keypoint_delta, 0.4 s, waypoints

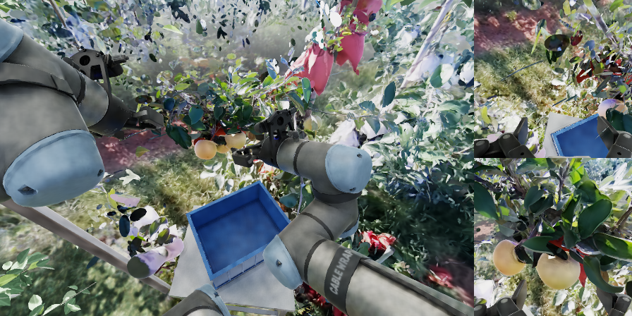R 6 399 428, -57 44 70, 78 0 63, 87. L -243 308 378, 3 82 57, 99 -9 9, 88. Camera 1755, -3 73 68, 100 4 0

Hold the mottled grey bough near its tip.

R500500500 L539485580479422575526507507
